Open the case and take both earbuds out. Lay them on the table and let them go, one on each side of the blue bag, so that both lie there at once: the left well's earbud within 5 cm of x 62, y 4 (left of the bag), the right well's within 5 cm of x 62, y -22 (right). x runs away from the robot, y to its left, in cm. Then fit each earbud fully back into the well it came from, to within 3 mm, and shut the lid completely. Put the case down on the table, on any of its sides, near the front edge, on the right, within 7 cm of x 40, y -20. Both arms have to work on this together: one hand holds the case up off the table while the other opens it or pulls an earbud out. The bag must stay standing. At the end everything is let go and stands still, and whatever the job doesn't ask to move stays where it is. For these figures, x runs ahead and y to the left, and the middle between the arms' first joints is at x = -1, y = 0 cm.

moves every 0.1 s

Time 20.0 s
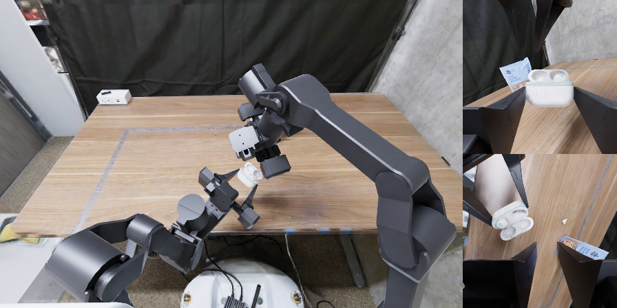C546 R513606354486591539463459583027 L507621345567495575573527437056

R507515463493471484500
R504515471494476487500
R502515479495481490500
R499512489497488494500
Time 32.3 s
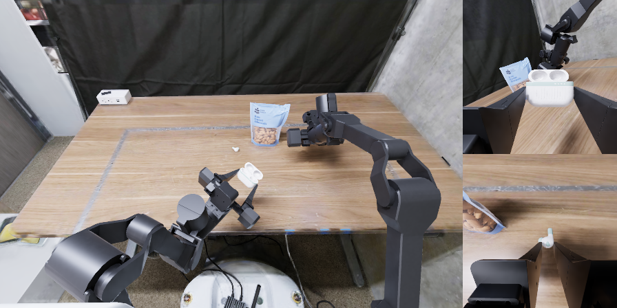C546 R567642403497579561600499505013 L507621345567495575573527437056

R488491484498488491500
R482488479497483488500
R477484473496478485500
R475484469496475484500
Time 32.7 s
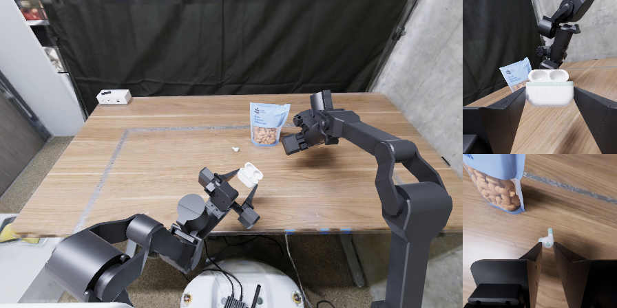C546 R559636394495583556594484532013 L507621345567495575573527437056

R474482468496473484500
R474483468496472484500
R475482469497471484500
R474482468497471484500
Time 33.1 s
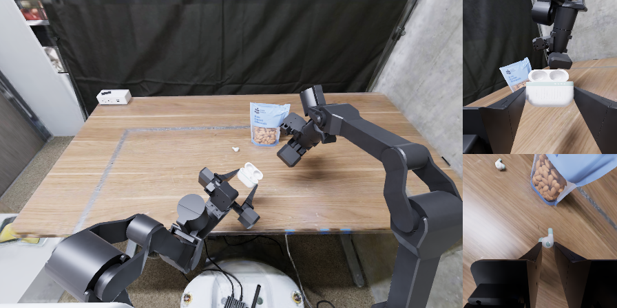C546 R549629381491587549568470566013 L507621345567495575573527437056

R475484469497471485500
R475483469497471486500
R476483470498471487500
R476482471499471487500
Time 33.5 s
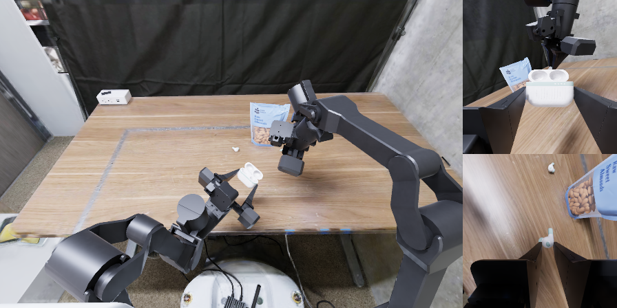C546 R539622369489591541530464588013 L507621345567495575573527437056

R476484471499471487500
R477483472499471488500
R477483472499471488500
R477484472499470488500
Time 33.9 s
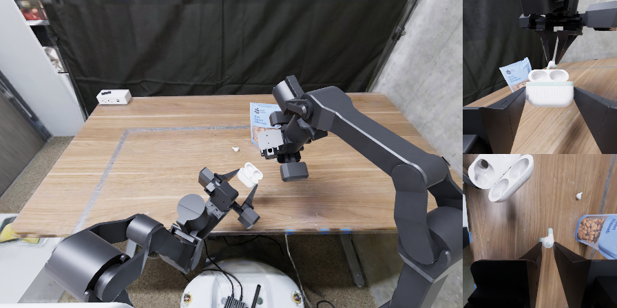C546 R529616358488593534486465592013 L507621345567495575573527437056

R476483471499469489500
R477484471499469489500
R478487474500471490500
R480490477500472491500
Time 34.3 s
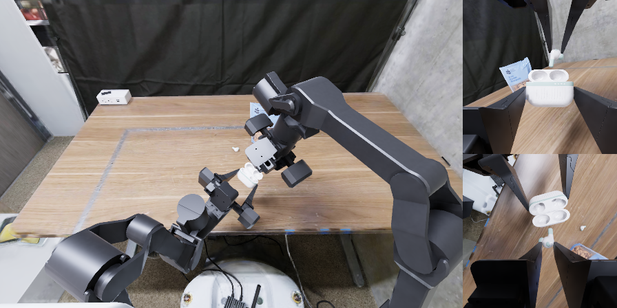C546 R519610347488596527444471578013 L507621345567495575573527437056

R483495483500477493500
R488501488499482494500
R492504494500489496500
R496505498500494498500
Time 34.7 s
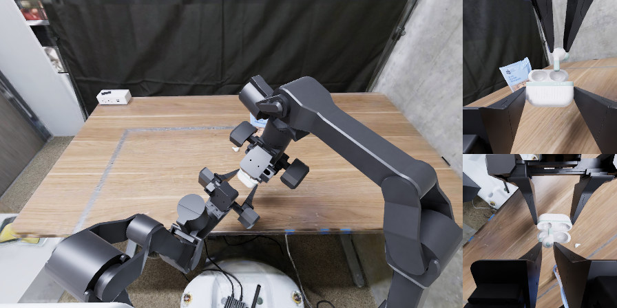C546 R515610342489597523426476563013 L507621345567495575573527437056

R498503500
R500501500
hold
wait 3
R500502500501499500500
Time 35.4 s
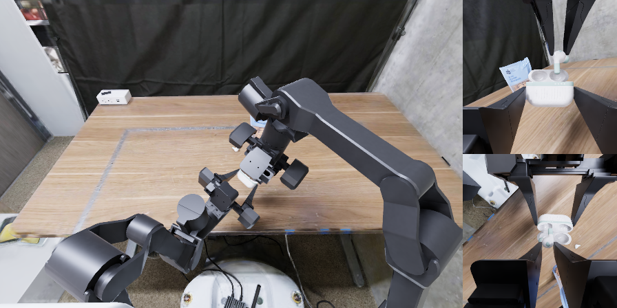C546 R515611342489597523425476562013 L507621345567495575573527437056

R499502500502499500500
R498504500503499501500
R498507500503499501500
R497509500
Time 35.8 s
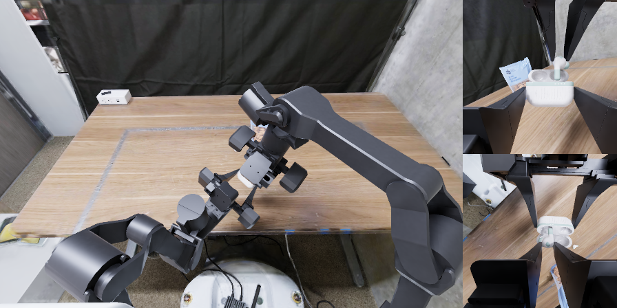C546 R514613342487596526425474560013 L507621345567495575573527437056

R495510499
R495508499
R497508499
R497507499
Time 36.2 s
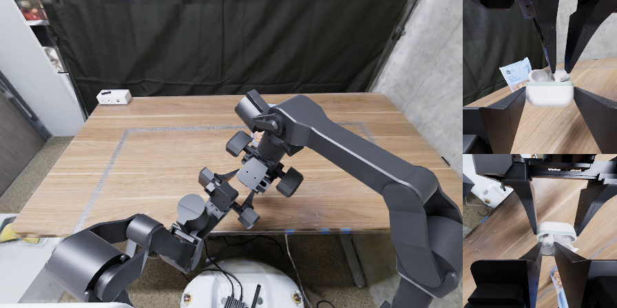C546 R513616342487596526424474560013 L507621345567495575573527437056

R497506500
R497505500
R499503500
R499502500
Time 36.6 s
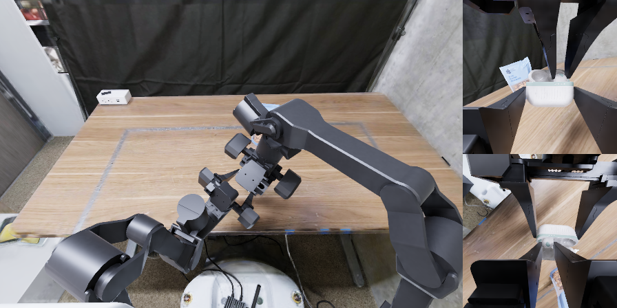C546 R512618342487596527424473560013 L507621345566496575573526437056

hold
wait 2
R500500500500499500514
R500500500500500500506
R501500500500500500505
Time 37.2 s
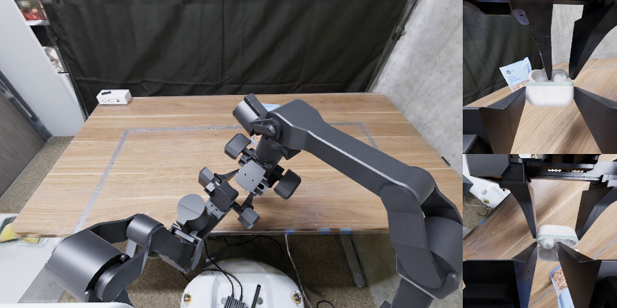C546 R512618342488596527424473560022 L507621345566496575573527437056

hold
R501499500500500500505
R501498500
R503493501500502500500
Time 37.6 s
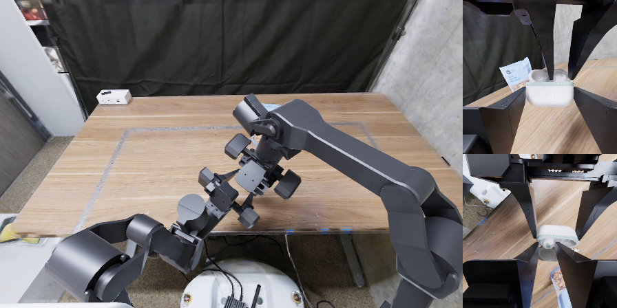C546 R512617342487596527424473560023 L507621345567495575573527437056

R506487502500504501500
R505480508502513505500
R501478513502520509500
R494477520503526514500
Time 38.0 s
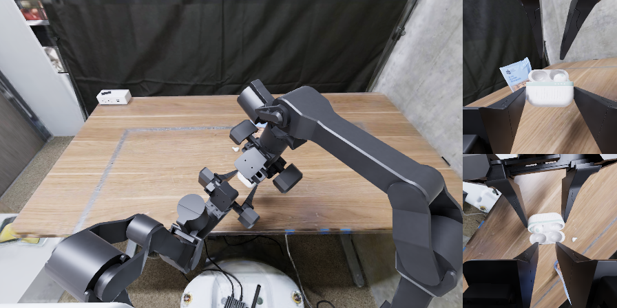C546 R512610345485594532440466572023 L507621345567495575573527437056

R488479524504528516500
R484480526504529518500
R484480526503529518500
R486479527503528520500
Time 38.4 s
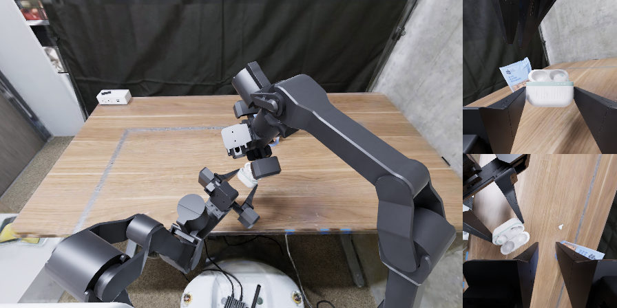C546 R506602356480587544483452586023 L507621345567495575573527437056

R485480526502527521500
R484481527501526522505
R485480527501526522505
R487486527502524523505
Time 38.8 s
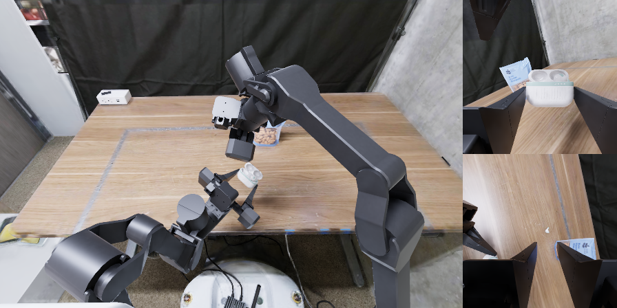C546 R500595367474579556529451583027 L507621345567495575573527437056

R489493527501523523500
R495518528497520518500
R501535529494518514500
R505551530493516511500
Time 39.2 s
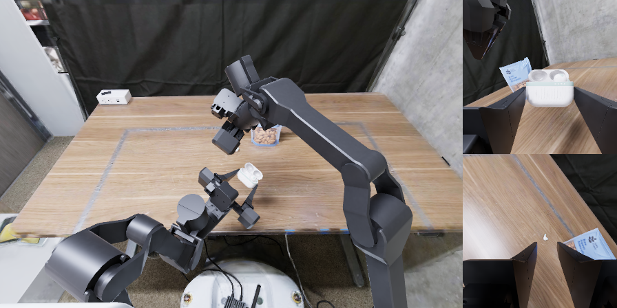C546 R499604378473574561561464571027 L507621345567495575573527437056

R507556529493515510500
R507556529494515511500
R507557529494515511500
R506557529494515511500
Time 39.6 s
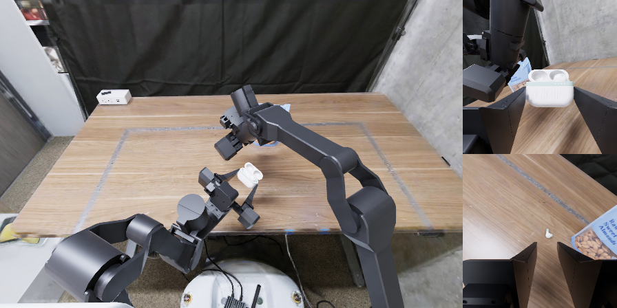C546 R502627390476576561579479558027 L507621345567495575573527437056

R507557529494514511500
R505550526496512509500
R504543523496509507500
R501527515498505504500
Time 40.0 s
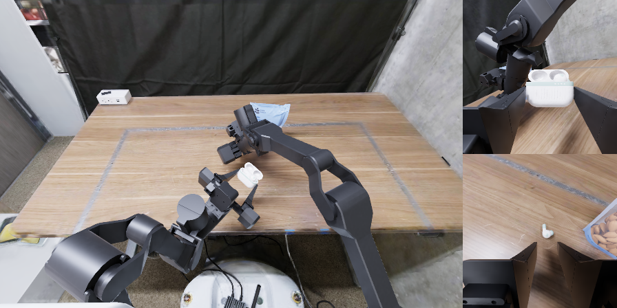C546 R504646399477577560589492545027 L507621345567495575573527437056

R500515509
R499504504
hold
hold
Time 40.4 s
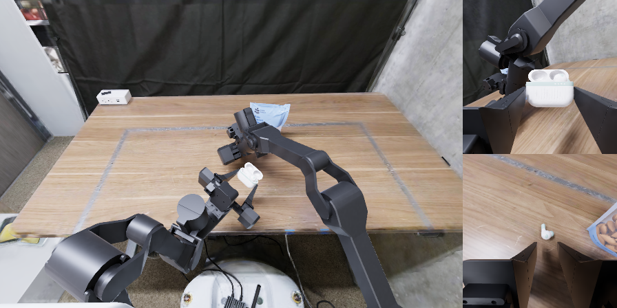C546 R504649400476577560589493544027 L507621345567495575573527437056

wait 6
R499503501
R498504503
R499509507
R498512509500499500500
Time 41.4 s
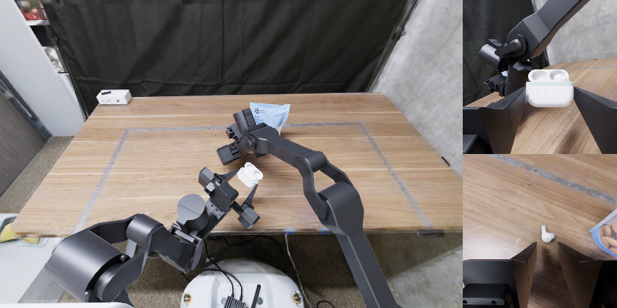C546 R503651402476576560589493545027 L507621345567495575573527437056

R497512508
R498511506
R498507505
R498504503
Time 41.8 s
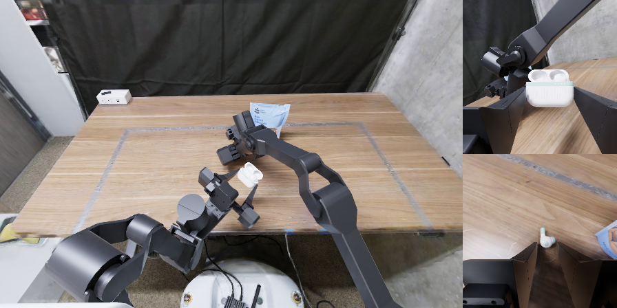C546 R503654405476576560589493545027 L507621345567495575573527437056

R499503501
R499501500
R500502500499500499495
R500502500499500499495
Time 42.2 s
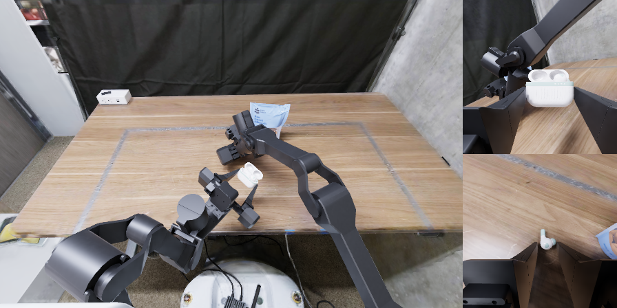C546 R502654405476576560589493545023 L507621345567495575573527437056

R500503499500500500495
R501502500500500500492
R500502499500500500492
R500501499499500500493
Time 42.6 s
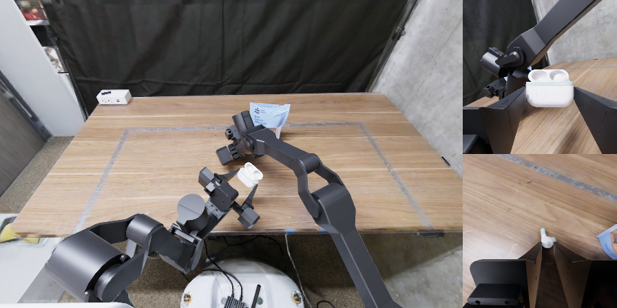C546 R502655405476576560589493546014 L507621345567495575573527437056

R502503499499500500494
R501502500500500499495
R501502500500500499495
R501497498500500500506
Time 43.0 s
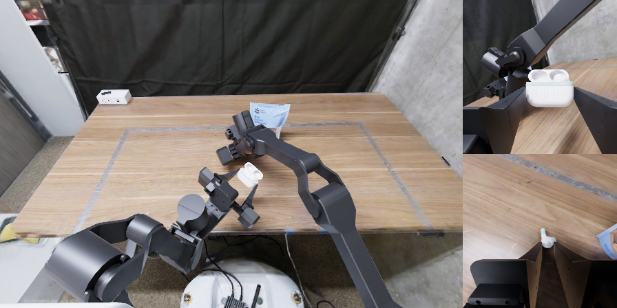C546 R502655405476576560589492546014 L507621345567495575573527437056

R502493496
R504482491
R506472487
R506475487
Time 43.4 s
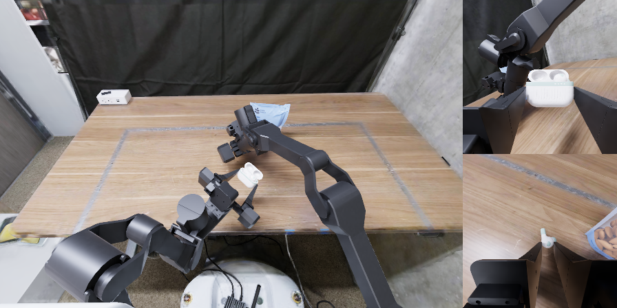C546 R504646401476576560589492546014 L507621345567495575573527437056

R504481490
R503493494
R501498498
R500502499
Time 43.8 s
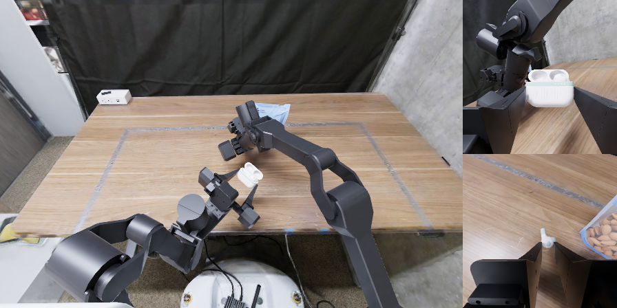C546 R504643399476576560589492546014 L507621345567495575573527437056

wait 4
R499493497500498498500
R500485494501496496500
R500470488504491493500
R500459484505488491500
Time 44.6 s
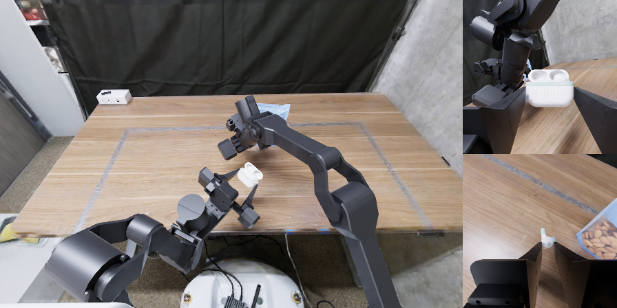C546 R504635396475576560584486553014 L507621345567495575573527437056

R500449479506485488500
R500443477507483486500
R500445474507481485500
R501450474506481485500
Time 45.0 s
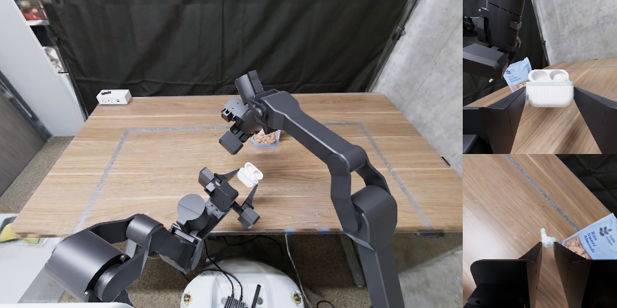C546 R503613387474576560564467570014 L507621345567495575573527437056

R503464471504480483500
R505474469502479481500
R507489466499477479500
R509497465498476479500
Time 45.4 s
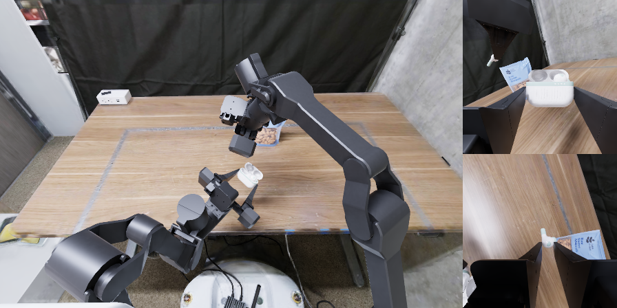C546 R505604374477582552529454584014 L507621345567495575573527437056

R508503464497475479500
R508504464497474479500
R508504463497473480500
R509502464497472482500
